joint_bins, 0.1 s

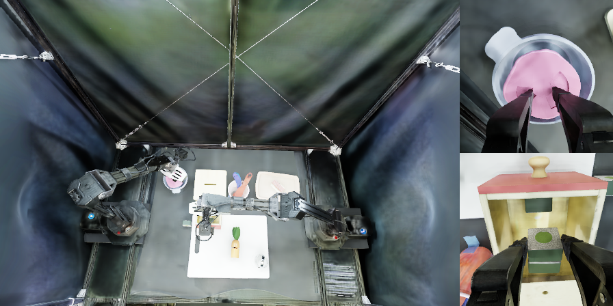R joints -4 46 -45 0 88 -93, 42 86 104, 0 1 -100, 1 100 1, 34. L joints 46 -2 38 2 48 -16, 216 270 62, 7 -2 -100, -49 -87 -1, 22. Camera -212 11 1236, 44 -1 -90, 2 -100 2

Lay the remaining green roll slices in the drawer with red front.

128 129 130 128 124 128 90 129 130 129 128 125 129 45
